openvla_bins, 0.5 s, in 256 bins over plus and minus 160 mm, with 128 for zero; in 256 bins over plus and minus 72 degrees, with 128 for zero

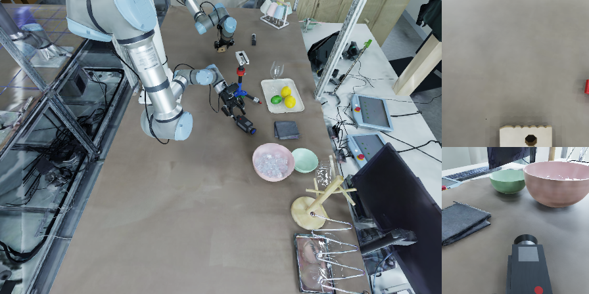R 109 -173 1294, 55 83 8, -76 53 -38, 65. L 11 -744 1718, -16 6 98, 96 -24 17, 74. Camera 1009, 0 -58 -82

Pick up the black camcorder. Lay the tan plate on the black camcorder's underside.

131 133 128 128 128 128 190 127 129 135 128 128 128 216
